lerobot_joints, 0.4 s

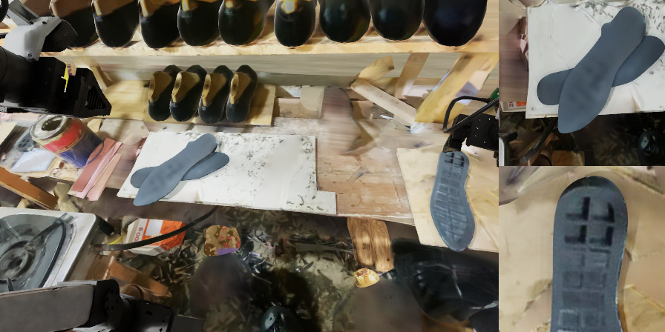R joints -3 110 88 -51 0 10, 429 -335 99, 28 -2 -96, -22 -97 -5, 94. L joints 13 77 98 -84 5 10, 272 357 312, 46 1 -89, 2 -100 0, 94. Camera 42 1 556, 53 21 -82, 21 -97 -11
{"right_j1.pos": -3.3, "right_j2.pos": 110.4, "right_j3.pos": 87.7, "right_j4.pos": -50.7, "right_j5.pos": 0.1, "right_j6.pos": 9.5, "right_grip.pos": 100, "left_j1.pos": 12.7, "left_j2.pos": 76.7, "left_j3.pos": 98.1, "left_j4.pos": -84.3, "left_j5.pos": 5.5, "left_j6.pos": 9.9, "left_grip.pos": 100}

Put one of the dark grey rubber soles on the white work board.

{"right_j1.pos": -2.7, "right_j2.pos": 111.4, "right_j3.pos": 87.2, "right_j4.pos": -50.8, "right_j5.pos": 0.9, "right_j6.pos": 10.3, "right_grip.pos": 100, "left_j1.pos": 12.7, "left_j2.pos": 76.7, "left_j3.pos": 98.1, "left_j4.pos": -84.3, "left_j5.pos": 5.5, "left_j6.pos": 9.9, "left_grip.pos": 100}
